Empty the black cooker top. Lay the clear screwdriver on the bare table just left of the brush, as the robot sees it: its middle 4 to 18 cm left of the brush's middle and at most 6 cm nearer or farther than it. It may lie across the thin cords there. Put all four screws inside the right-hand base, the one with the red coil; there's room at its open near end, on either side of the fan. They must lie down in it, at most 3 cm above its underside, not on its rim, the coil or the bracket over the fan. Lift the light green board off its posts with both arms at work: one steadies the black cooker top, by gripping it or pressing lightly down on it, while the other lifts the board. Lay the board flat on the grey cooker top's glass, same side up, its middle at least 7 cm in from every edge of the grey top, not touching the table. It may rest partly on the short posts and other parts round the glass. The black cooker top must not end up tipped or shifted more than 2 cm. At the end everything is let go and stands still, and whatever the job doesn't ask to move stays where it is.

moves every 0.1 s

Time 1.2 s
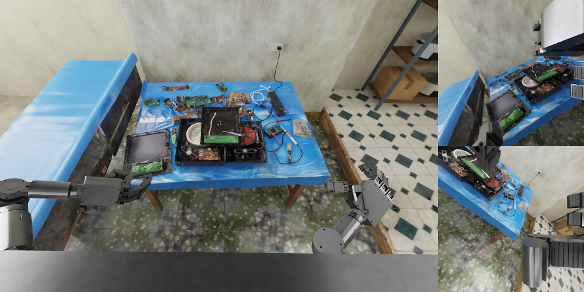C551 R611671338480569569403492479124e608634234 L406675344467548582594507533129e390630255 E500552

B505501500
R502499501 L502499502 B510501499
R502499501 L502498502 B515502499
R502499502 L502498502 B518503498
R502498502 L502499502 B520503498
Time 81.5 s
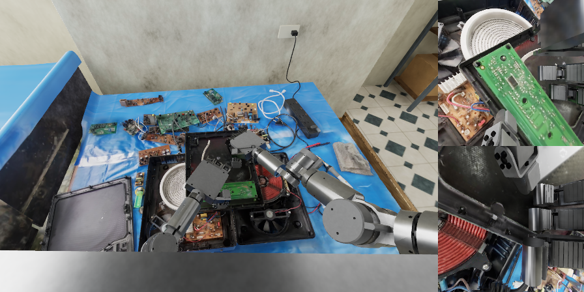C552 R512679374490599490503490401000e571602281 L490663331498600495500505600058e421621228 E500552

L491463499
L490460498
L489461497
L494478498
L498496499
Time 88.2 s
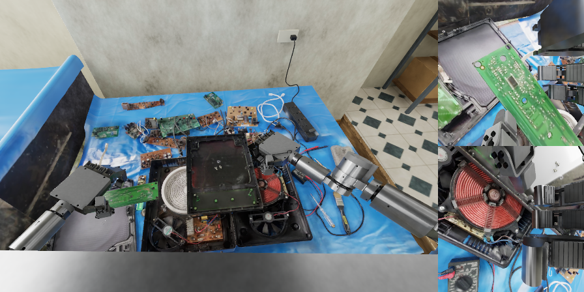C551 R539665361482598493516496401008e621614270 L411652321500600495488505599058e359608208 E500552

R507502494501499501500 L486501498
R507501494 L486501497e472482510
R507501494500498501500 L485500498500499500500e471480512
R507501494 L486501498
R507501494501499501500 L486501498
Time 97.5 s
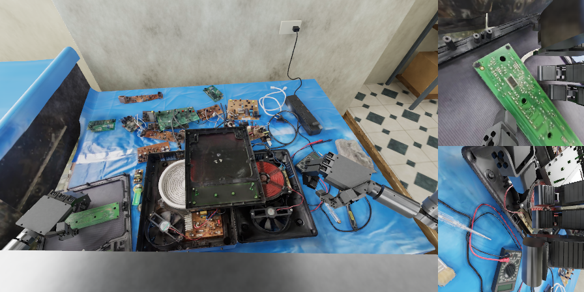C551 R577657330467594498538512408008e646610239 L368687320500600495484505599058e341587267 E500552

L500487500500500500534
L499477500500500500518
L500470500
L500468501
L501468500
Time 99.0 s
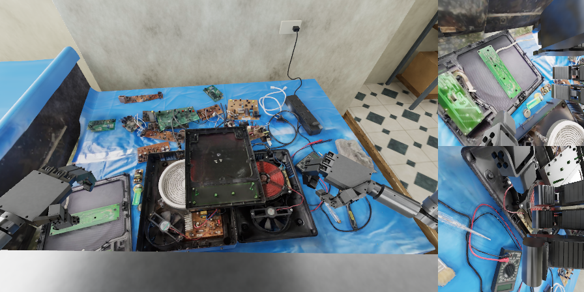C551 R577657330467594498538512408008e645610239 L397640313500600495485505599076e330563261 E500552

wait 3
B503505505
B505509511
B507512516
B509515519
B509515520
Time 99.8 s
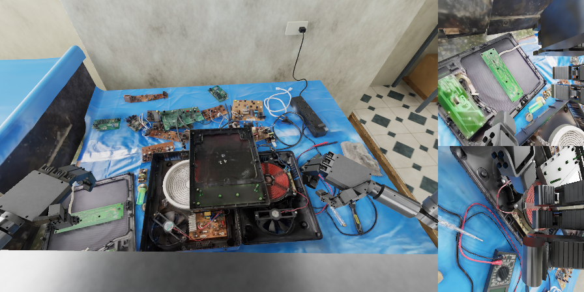C552 R580661327467594498539512409008e651614237 L400644307500600495483505598076e334567254 E500552

B509515521
B509515521
B509515521
B509516521
B509516521
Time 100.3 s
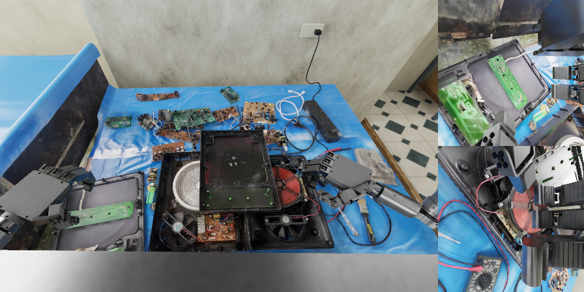C551 R579657330467594498540512409008e650610241 L399640309500600495482505598076e334562256 E500552

B509516521
B509515521
B509515521
B509515521
B509515521
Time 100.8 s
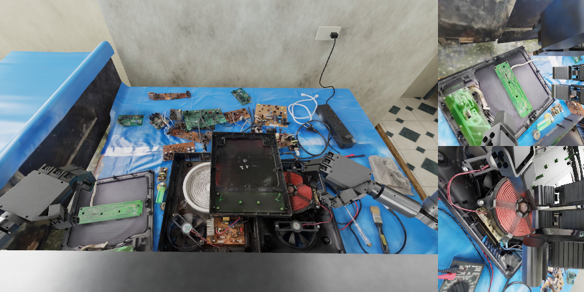C552 R578658329467594498539512409008e648611240 L398641310500600495483505598076e332563256 E500552

B509515521
B509515521
B509515521
B509516521
B509516521
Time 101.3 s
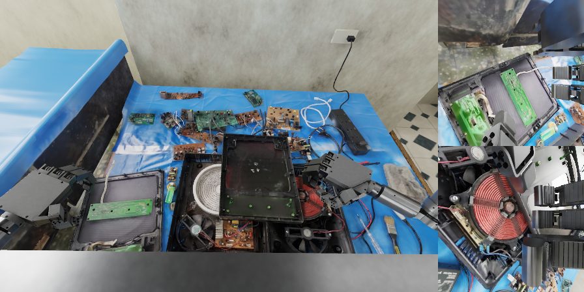C551 R576659331467594498539512409008e646612242 L396641312500600495483505598076e330564259 E500552

B509516522
B509515521
B509515521
B509515521
B509515521
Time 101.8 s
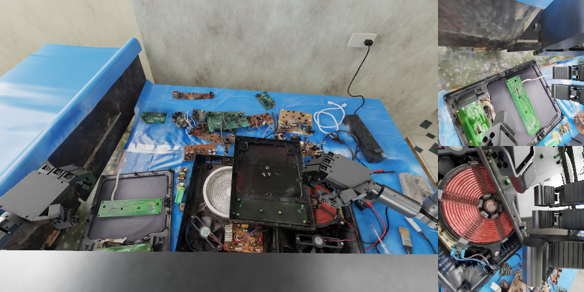C552 R576659331467594497540512409008e647612243 L396642310501600495482505598076e331565256 E500552

B509515521
B509515521
B509515522
B507511516
B505508510
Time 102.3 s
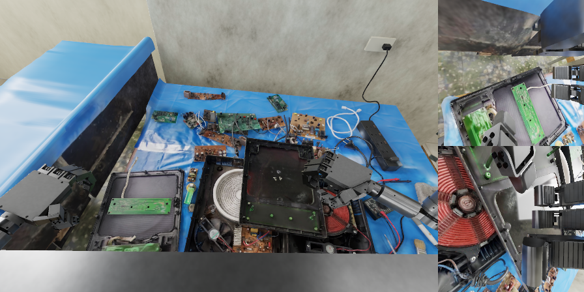C552 R577659330467594498540512409008e648612241 L397642310500600495482505598076e332565257 E500552

B503504506
hold
hold
hold
hold
R495501503500499500500
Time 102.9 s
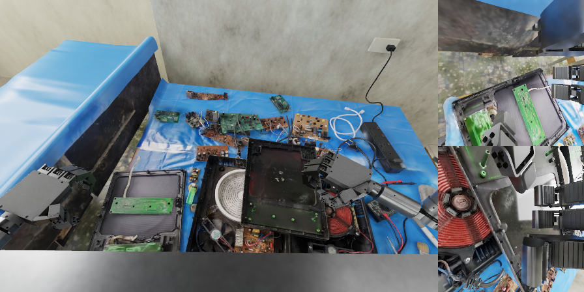C552 R577659330467594498540512409008e648612241 L398642310500600495483505598076e332565257 E500552

R490502506
R488502507500498500500
R488503507
R488503508501498500500
R492502505
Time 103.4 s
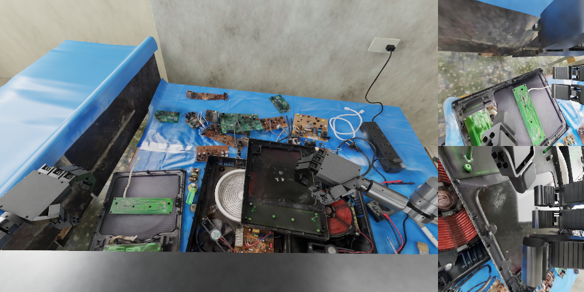C552 R572660334467594497542512410008e645614247 L398642310500600495483505598076e332565257 E500552

R492501505500498500500
R489502506
R488502508500498500500
R488502508
R488502508501498500500
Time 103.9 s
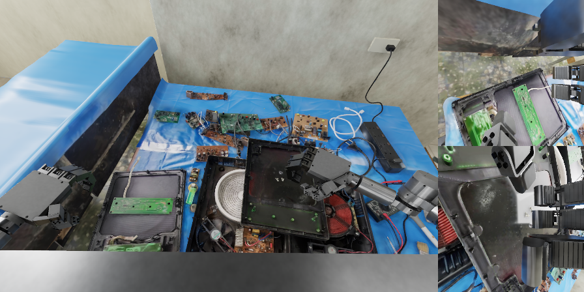C552 R566661337467594496545512412008e642615252 L398642310500600495483505598076e332565257 E500552

R491502505
R491502505
R490502506500499500500
R488502507500498500500
R488503507
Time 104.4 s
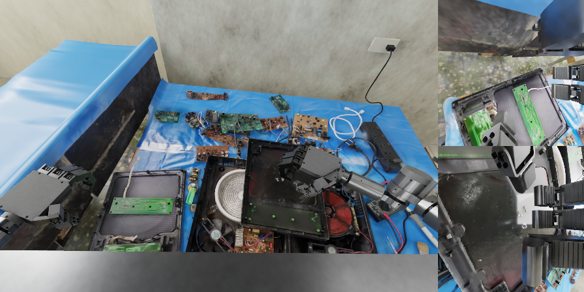C552 R561662340467594495547512413008e639616257 L398642310500600495483505598076e332565257 E500552

R487503507500498500500
R492502505
R493503505
R491506505500499500500
R490506505
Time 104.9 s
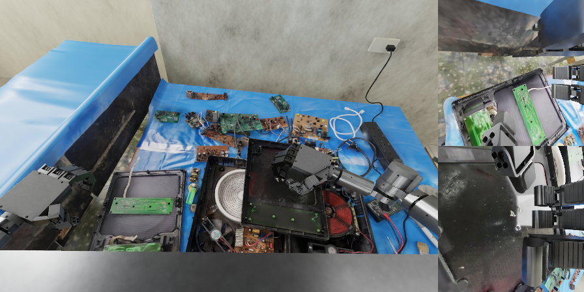C552 R556665343467594494549512414008e634616262 L398642310500600495483505598076e332565257 E500552

R492505505500498500500
R493505504
R494506503
R496507502
R497506502
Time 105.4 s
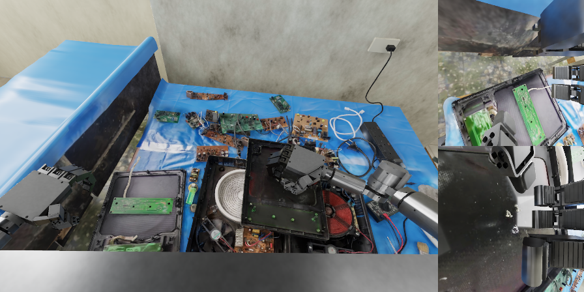C552 R553668344467594493551511415008e630617265 L398642310500600495483505598076e332565257 E500552

R497505502
R497505501
R498505501
R499504501
R499504501
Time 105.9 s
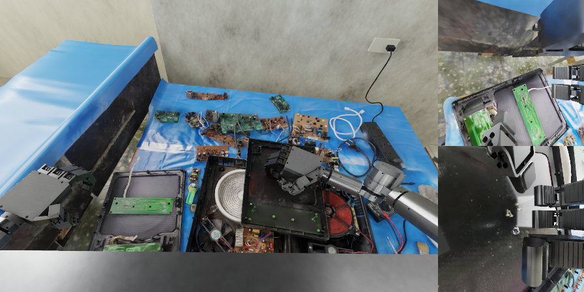C552 R552670345467594493551511415008e628617267 L398642310500600495483505598076e332565257 E500552

R499504501
R498503500
R499503500
R499503501
R499503501
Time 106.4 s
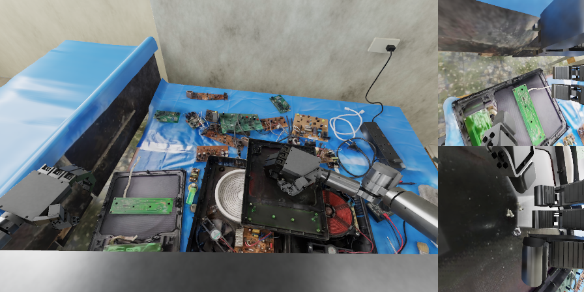C552 R551672345467594493551511415008e626617268 L398642310500600495483505598076e332565257 E500552

R499502500
R499502500
R499503500
R500503501
R500503501
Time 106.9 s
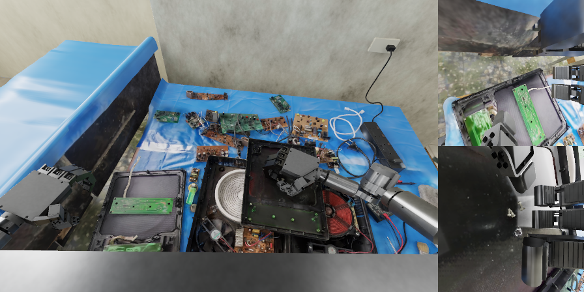C552 R551673345467594493551511415008e625617269 L398642310500600495483505598076e332565257 E500552

R499502500
R499502500
R499503500
R499503500
hold
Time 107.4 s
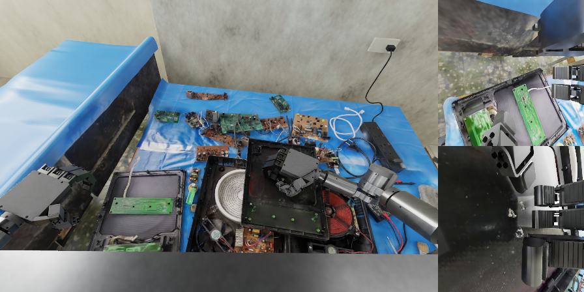C552 R551674345467594493551511415008e624618269 L398642310500600495483505598076e332565257 E500552

hold
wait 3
R502500498
R503500497499500501500
R503500497
R503500496
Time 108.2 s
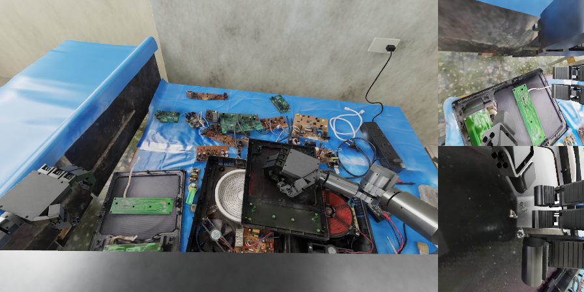C552 R551674345466594493551512415008e624618269 L398642310500600495483505598076e332565257 E500552

R503500496
R503500497499500501500
R502500498
R502500498
R502501497
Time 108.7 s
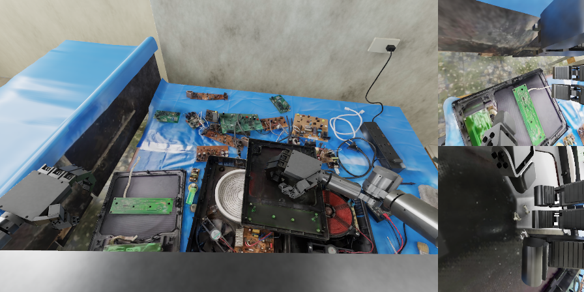C552 R552673343466594492551511415008e626618267 L398642310500600495483505598076e332565257 E500552

R502500498499500500500
R502500498
R502500498
R502501498
R502501498499500500500
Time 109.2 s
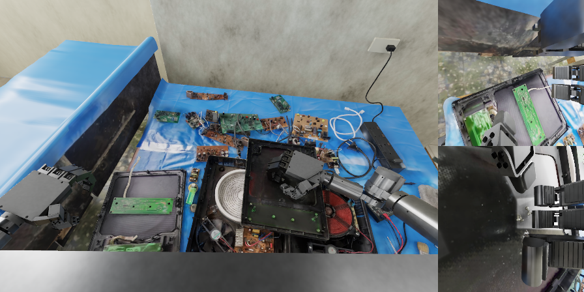C552 R553673342466593491551511414008e627618266 L398642310500600495483505598076e332565257 E500552

R501500498
R502500498
R502500498499500501500
R502500498
hold
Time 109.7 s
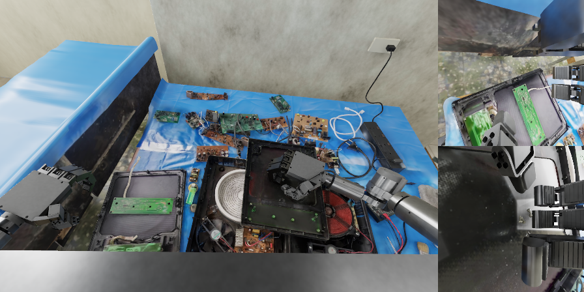C552 R554673341465593490551510414008e628618265 L398642310500600495483505598076e332565257 E500552

R501500499
hold
hold
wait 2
R500502500
R500503500
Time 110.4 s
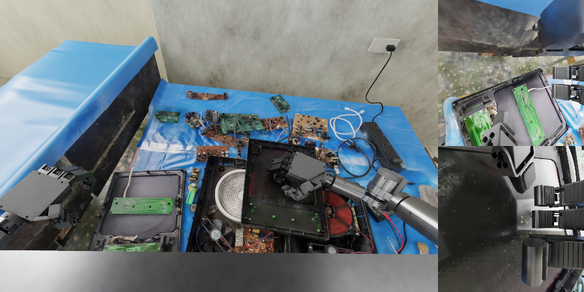C552 R555673341465593490551510414008e628618265 L398642310500600495483505598076e332565257 E500552

R500503500
R500503500
R500503500
R500502500
R500503500
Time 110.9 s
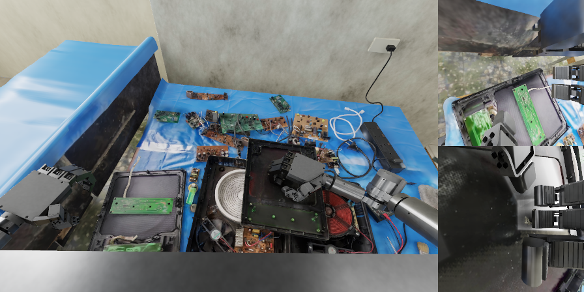C552 R555675341465593489551509414008e627618266 L398642310500600495483505598076e332565257 E500552

R500503500
R500503500
R500503500
R500503500
R500500500
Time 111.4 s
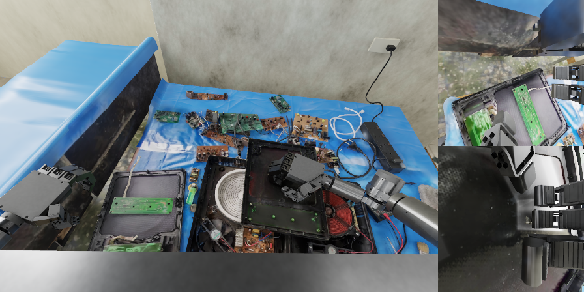C552 R555675341465593490551510414008e626618266 L398642310500600495483505598076e332565257 E500552

R500500500
hold
hold
hold
R500501500
R501502500
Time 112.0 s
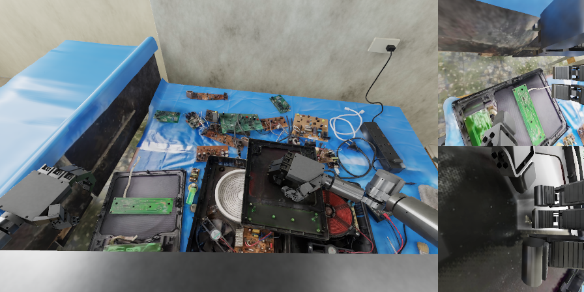C552 R555675341465593490551510414008e626618266 L398642310500600495483505598076e332565257 E500552

R501502500
R500500500
R500500500
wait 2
R500501500
R500502500
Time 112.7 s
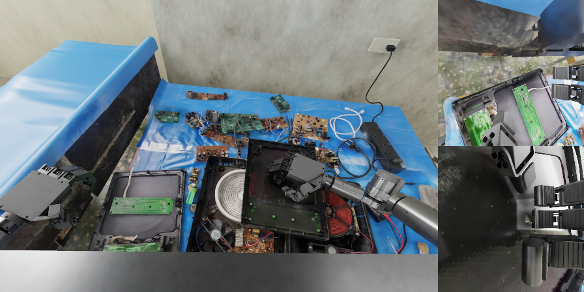C552 R555675341465593490551510414008e626618267 L398642310500600495483505598076e332565257 E500552

R497502501
R494501502
R493501502
R492501502
R492501503
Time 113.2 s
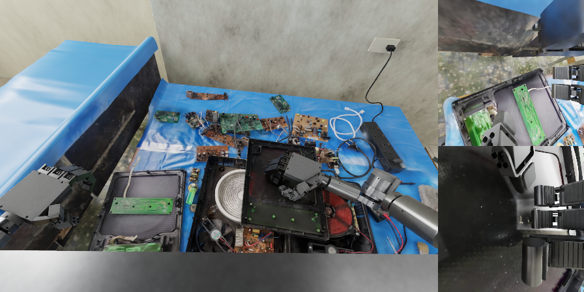C552 R552676342465593490551510414007e624618268 L398642310500600495483505598076e332565257 E500552

R492501503
R492501502
R492501502
R494501502
R495501501
